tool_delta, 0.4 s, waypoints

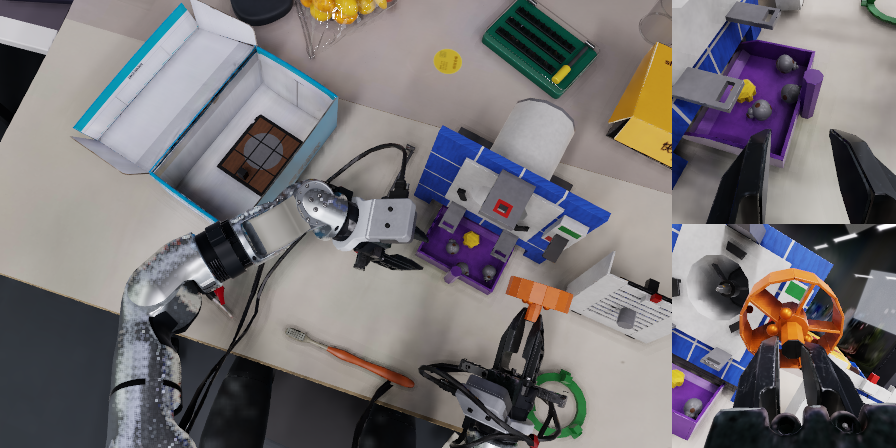R 218 662 76, 31 -23 92, 77 -52 -38, 13. L 107 747 177, 82 53 -20, -24 1 -97, 33. Camera 807, 0 96 28, 100 0 0

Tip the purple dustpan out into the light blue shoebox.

R500500500500500500487 L513499505482499512501
